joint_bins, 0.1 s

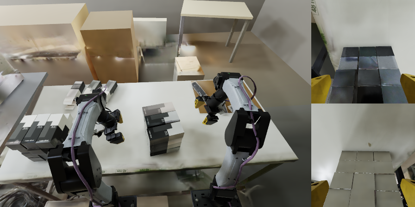R joints -10 111 104 -88 -24 70, 354 -221 181, -1 41 -91, -99 -15 -6, 93. L joints 4 91 81 -78 23 -94, 289 184 183, 5 -39 -92, 99 14 0, 93. Camera -95 42 810, 65 -4 -76, -7 -100 -1

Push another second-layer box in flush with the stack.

128 128 128 128 128 128 254 128 128 128 128 128 128 254
